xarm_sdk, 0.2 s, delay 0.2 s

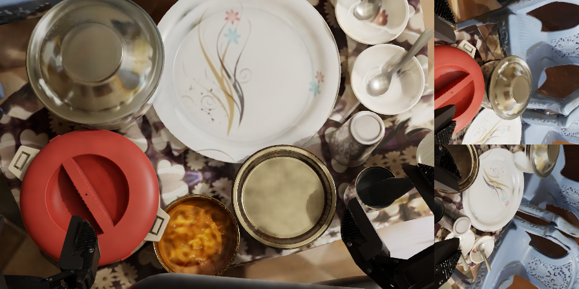R 239 -187 203, 84 16 -51, 35 -88 31, 64. L 274 220 186, 81 -13 -56, -15 -99 1, 82. Camera 154 23 951, 22 -3 -98, -16 -99 0
right.set_servo_cartesian([239.3, -187.3, 203.2, 149.2, -53.2, 47.4])
right.set_gripper_position(657)
left.set_servo_cartesian([273.8, 220.2, 185.6, 178.7, -55.7, -7.7])
left.set_gripper_position(850)

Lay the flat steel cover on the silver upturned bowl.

right.set_servo_cartesian([202.4, -137.9, 210.4, 132.9, -43.3, 74.1])
right.set_gripper_position(383)
